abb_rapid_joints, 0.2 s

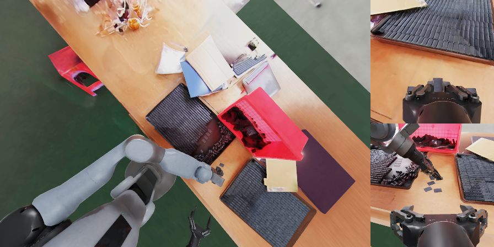R joints -117 70 69 135 26 -29 -29, 299 -329 105, 78 22 -59, 26 -96 -1, 103. L joints 163 91 -100 -63 -87 25 -1, 535 -291 13, 25 -61 -75, -93 -38 0, 20. Camera 516 109 829, 7 6 -100, 76 -65 1
T_ROB_R: MoveAbsJ [-117.4,70.3,68.7,135.0,25.9,-29.5,-29.4], vmax, fine, tool0;
T_ROB_R: g_MoveTo 103.2;
T_ROB_L: MoveAbsJ [162.8,91.5,-100.4,-63.4,-86.5,25.4,-1.2], vmax, fine, tool0;
T_ROB_L: g_MoveTo 19.8;

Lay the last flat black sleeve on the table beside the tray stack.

T_ROB_L: MoveAbsJ [162.7,91.5,-100.6,-63.3,-86.6,25.4,-1.1], vmax, fine, tool0;
T_ROB_L: g_MoveTo 16.7;
